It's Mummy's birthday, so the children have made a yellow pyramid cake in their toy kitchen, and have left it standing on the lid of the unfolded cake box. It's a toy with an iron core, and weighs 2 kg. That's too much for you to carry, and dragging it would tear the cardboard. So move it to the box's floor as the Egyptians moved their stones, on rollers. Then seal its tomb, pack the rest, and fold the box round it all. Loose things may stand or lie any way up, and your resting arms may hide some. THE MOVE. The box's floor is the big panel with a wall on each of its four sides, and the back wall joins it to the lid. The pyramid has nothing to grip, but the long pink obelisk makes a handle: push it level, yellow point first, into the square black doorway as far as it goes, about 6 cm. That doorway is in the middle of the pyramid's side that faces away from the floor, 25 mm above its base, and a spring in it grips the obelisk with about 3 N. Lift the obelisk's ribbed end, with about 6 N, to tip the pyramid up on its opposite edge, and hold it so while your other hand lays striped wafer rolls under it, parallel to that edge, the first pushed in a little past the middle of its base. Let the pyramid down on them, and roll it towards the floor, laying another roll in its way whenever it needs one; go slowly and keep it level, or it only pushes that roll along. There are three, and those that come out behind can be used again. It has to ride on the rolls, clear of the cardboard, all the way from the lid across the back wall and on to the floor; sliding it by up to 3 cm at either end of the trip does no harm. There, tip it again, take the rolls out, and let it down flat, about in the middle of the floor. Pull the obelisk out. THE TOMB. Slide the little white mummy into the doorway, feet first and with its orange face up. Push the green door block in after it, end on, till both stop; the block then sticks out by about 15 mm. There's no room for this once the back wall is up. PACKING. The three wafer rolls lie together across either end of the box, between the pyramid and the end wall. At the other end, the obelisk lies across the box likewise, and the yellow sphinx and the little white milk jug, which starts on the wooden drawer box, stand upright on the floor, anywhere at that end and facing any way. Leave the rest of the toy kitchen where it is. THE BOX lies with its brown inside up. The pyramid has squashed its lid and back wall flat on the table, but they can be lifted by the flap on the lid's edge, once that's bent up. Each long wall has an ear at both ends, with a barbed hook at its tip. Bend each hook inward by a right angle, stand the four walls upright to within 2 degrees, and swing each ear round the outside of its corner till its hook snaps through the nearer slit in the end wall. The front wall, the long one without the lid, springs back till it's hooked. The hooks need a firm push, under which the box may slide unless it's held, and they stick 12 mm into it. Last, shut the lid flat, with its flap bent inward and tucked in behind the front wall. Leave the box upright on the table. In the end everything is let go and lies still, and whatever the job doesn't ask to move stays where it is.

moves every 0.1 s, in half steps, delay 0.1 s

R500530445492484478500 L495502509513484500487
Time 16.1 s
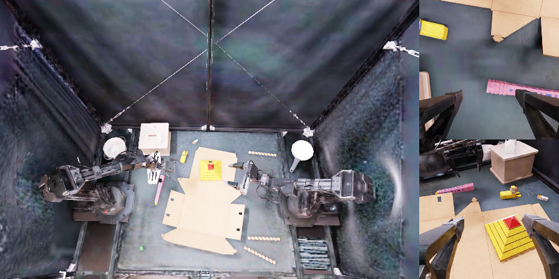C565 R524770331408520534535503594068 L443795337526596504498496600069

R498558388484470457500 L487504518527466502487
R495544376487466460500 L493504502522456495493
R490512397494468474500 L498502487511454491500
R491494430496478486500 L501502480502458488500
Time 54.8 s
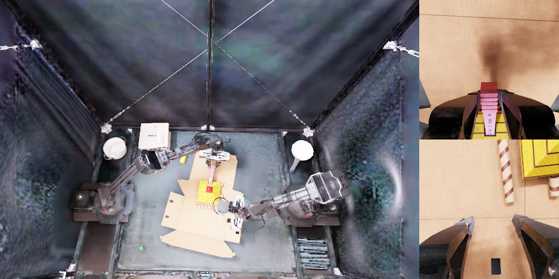C565 R528805289456589511521498598044 L510802347496597477401499513021

L498504490502496501490
L500506479502492501490
L499506473500494503490
L500508472
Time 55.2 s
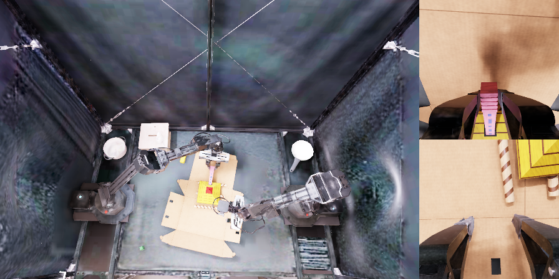C565 R528805289456589511521498598044 L510802345496597477401499512021

L501510474
L500510479
L500508484
L502504491504494495490
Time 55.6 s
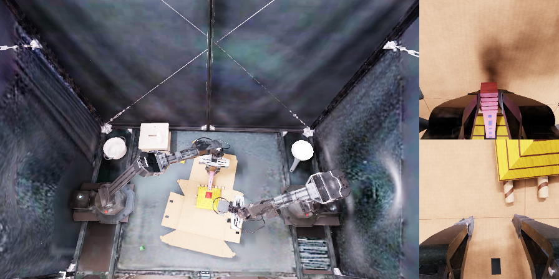C565 R528805289456589511521498598044 L509805339493597476401497513021

L505496488504496495490
L504490483
L503486471498498499490
L503484466496498499490
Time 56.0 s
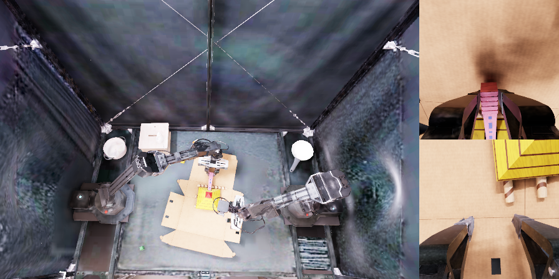C565 R528805289456589511521498598044 L509807338495597477401497511021

L502478460490498499490
L503470456488498498490
L504470459488498498490
L503472456488498498490
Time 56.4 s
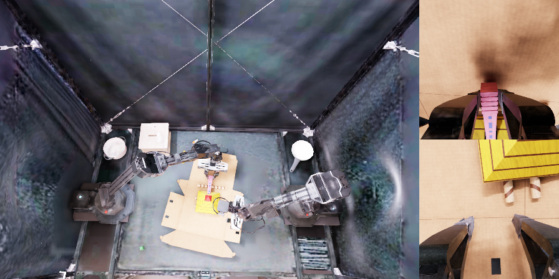C565 R528805289456589511521498598044 L508807334494596473401496511021

L505474457488500498490
L505476457488500498490
L505476454487500497490
L504478451487500497490
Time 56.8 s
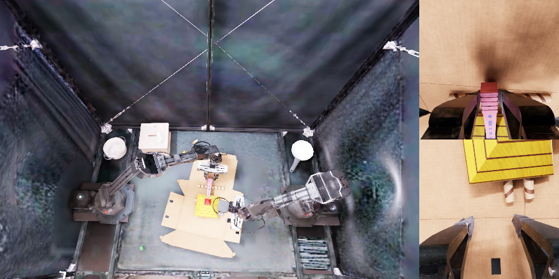C565 R528805289456589511521498598044 L507806330493594467401496510021

L506478450487502497490
L506480450488502498490
L506482450488502498490
L506482450488502498490
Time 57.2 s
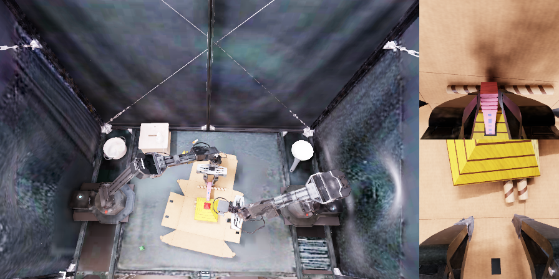C565 R528805289456589511521498598044 L507805325493592462401496510021

L504484449488502498490
L504482446488502498490
L503478450494502498490
L503472456500502497490
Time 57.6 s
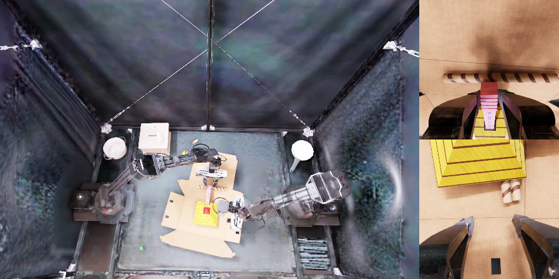C565 R528805289456589511521498598044 L506804320493590457401497510021

L506468465510502498490
L507466480517500496490
L506468487519500496490
L506468492521498494490
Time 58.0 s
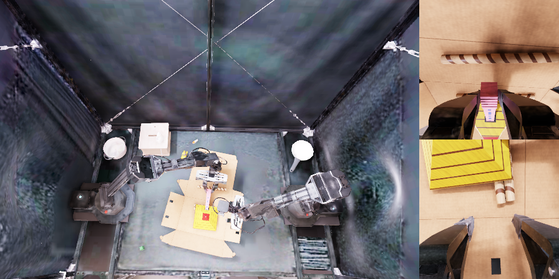C565 R528805289456589511521498598044 L506800315492592462401496511021

L507468495522498495490
L508464494524498494490
L506456492525498492490
L506446487525498492490
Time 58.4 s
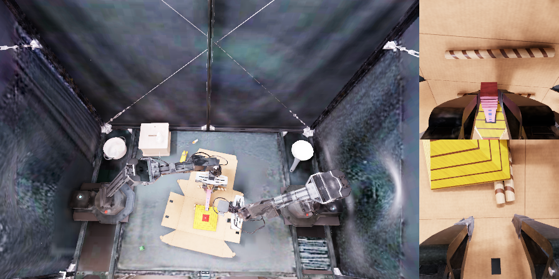C565 R528805289456589511521498598044 L506798314492596474401495511021

L507448482518498491490
L508454478511498491490
L509462484505498491490
L510468485502500491490
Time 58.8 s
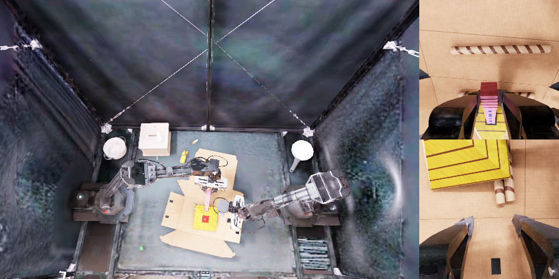C565 R528805289456589511521498598044 L505795313493598484401495511021

L510468485501500493490
L510470485501498493490
L512470486501498493490
L510470485500500494490
L510472488498500493490
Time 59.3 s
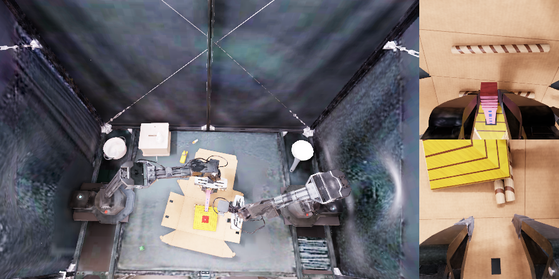C565 R528805289456589511521498598044 L505794312494599485401495510021

L509476489498500493490
L508480491498500493490
L507486495
L507496498
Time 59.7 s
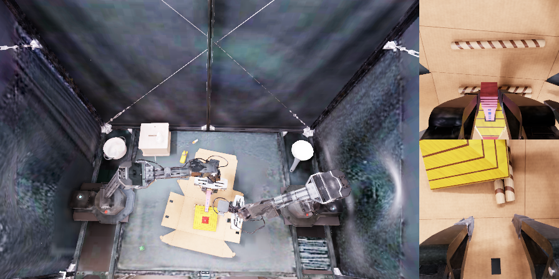C565 R528805289456589511521498598044 L505792311495599485401497511021

L504500501
L504500501
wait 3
R481504504487504500500
R462508507472508500500
R451510530486496501500
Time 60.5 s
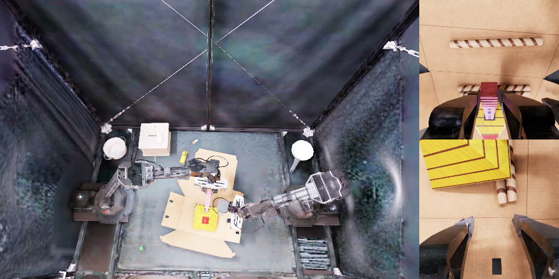C565 R527805289456590507520502598044 L506791311496599485401498511021

R450512544506482505500
R466522531517478504500
R480532517519482506500
R493532505509492502500
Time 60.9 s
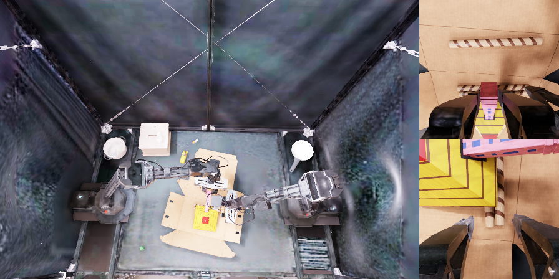C565 R521808295454589506512500599044 L506791311496599484401498511021

R502532494500500497500
R511526491497502495500
R509518492
R508512494
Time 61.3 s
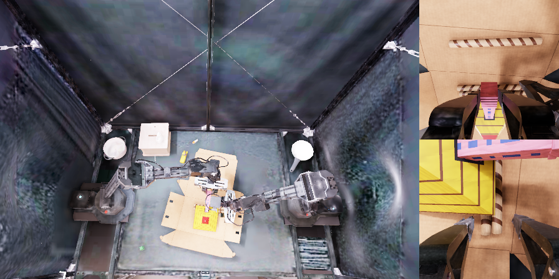C565 R520811296453588507511498599044 L506791311496599484401498511021

R508512494
R508512494
R507512495
R505508497
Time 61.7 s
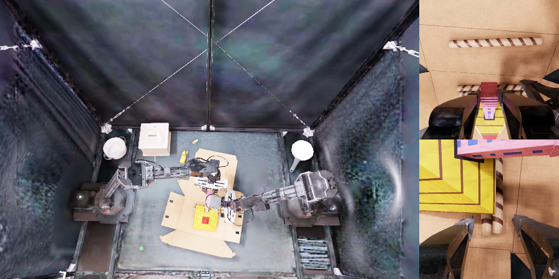C565 R520811296454589507511498599044 L506791311497599484401498511021

R504506498
hold
hold
hold
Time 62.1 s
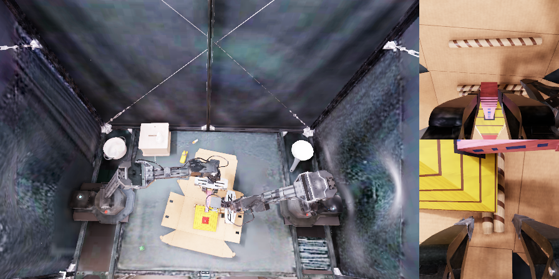C565 R521812295455589506511498599044 L506791311497599484401498511021

hold
R500504500500500500460
R498506499502498501460
R497502503506498500470
R502502507508496499476
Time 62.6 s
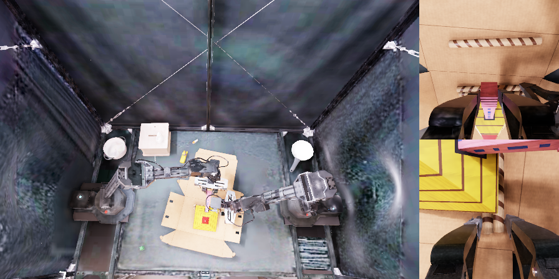C565 R521813295454589507510498599025 L506791311497599484401498511021

R504498511514506499476
R501492517517518501476
R504486514516542503490
R505480510512562505490
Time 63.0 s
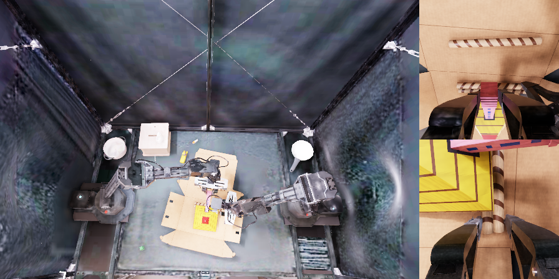C565 R522812297455588516520492598025 L506791311497599484401498511021

R508480491502578504490
R511482475493586505490
R512486468490580502490
R513490466489572501490
